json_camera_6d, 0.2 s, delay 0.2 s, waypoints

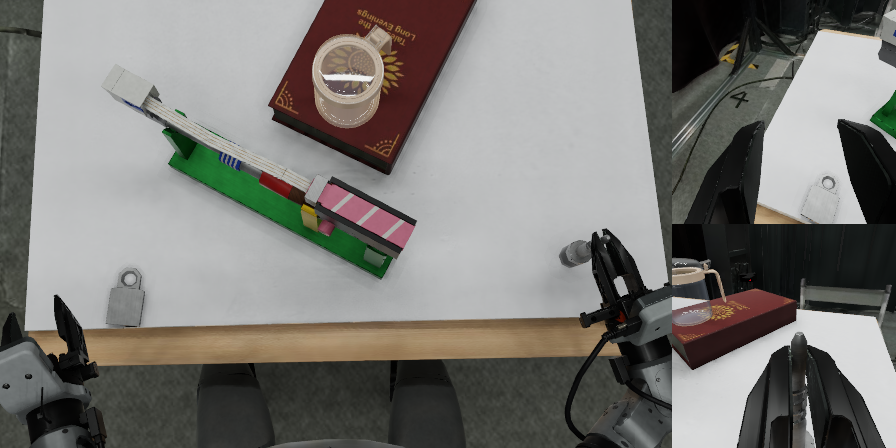R 284 18 809, -31 -94 15, 95 -31 6, 8. L -292 88 741, -36 -79 50, 92 -37 8, 42. Camera 952, 0 -18 -98
{"right": {"position": [0.284, 0.018, 0.809], "rotation": [0.010, -0.166, -0.986, 0.950, -0.307, 0.062], "gripper": 0.008}, "left": {"position": [-0.292, 0.088, 0.741], "rotation": [-0.125, -0.491, -0.862, 0.924, -0.374, 0.079], "gripper": 0.042}}

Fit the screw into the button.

{"right": {"position": [0.278, 0.017, 0.810], "rotation": [-0.056, -0.265, -0.963, 0.941, -0.336, 0.038], "gripper": 0.000}, "left": {"position": [-0.292, 0.088, 0.741], "rotation": [-0.125, -0.486, -0.865, 0.923, -0.377, 0.079], "gripper": 0.042}}
